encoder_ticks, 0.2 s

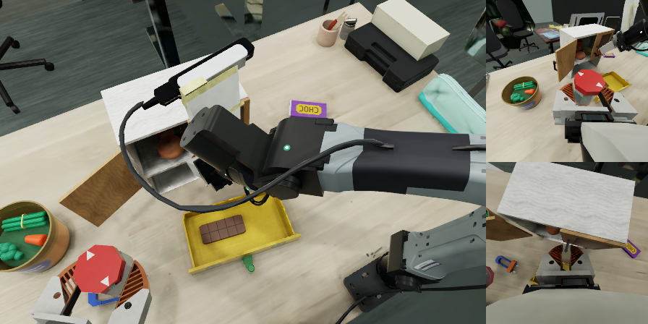R joints 44 87 66 -31 21 25, 340 -15 161, 66 14 -74, 21 -98 0, 23. L joints 40 33 21 -40 66 48, 219 208 165, 78 -54 -32, -57 -82 0, 63. Camera 66 58 659, 41 -21 -89, -46 -89 0
2547,3038,2799,1693,2289,2331,23,2498,2420,2288,1593,2796,2597,63

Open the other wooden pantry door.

2547,3035,2796,1692,2282,2330,22,2498,2420,2288,1593,2794,2597,48
